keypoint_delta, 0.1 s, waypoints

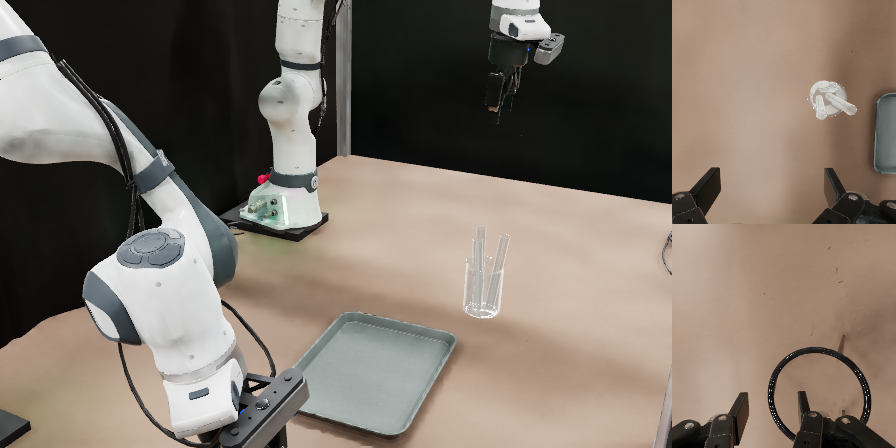R -91 634 684, 27 96 6, -60 21 -77, 44. L 334 369 1465, -4 100 8, -47 6 -88, 88. Camera 767, 0 38 92, 100 0 0

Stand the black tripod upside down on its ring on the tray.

R510516500497501497503499503
